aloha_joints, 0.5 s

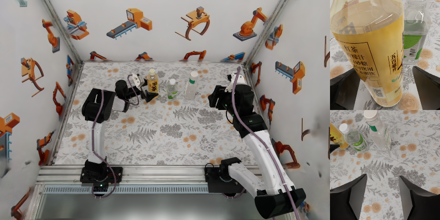R joints 13 50 55 -29 0 13, 293 -236 261, 88 18 -43, 11 -98 -19, 54. L joints -13 129 61 69 54 4, 474 63 83, 42 -91 3, -91 -42 -4, 86. Camera -167 5 945, 50 -1 -87, 0 -100 1
[-0.227, 2.252, 1.071, 1.197, 0.937, 0.061, 0.90, 0.225, 0.881, 0.954, -0.510, 0.005, 0.229, 0.56]

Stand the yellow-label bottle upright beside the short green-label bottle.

[-0.227, 2.256, 1.069, 1.172, 0.936, 0.067, 0.91, 0.223, 0.869, 0.945, -0.486, -0.002, 0.233, 0.57]
